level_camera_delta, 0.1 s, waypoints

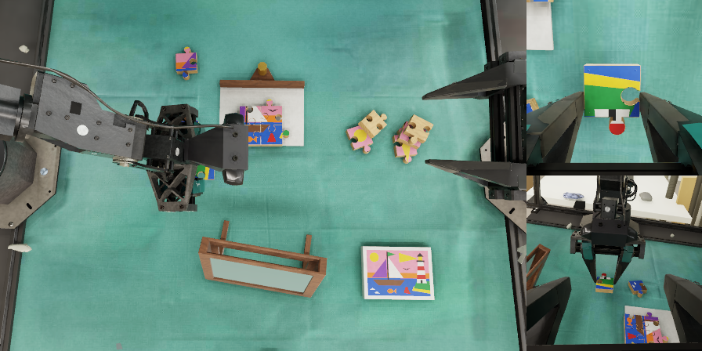R 186 395 128, -100 5 -1, -2 -16 99, 65. L -108 613 133, 22 97 6, 1 5 -100, 37. Camera 664, 0 98 19, 100 0 0

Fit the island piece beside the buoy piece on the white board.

R500500500 L531494510497527502489
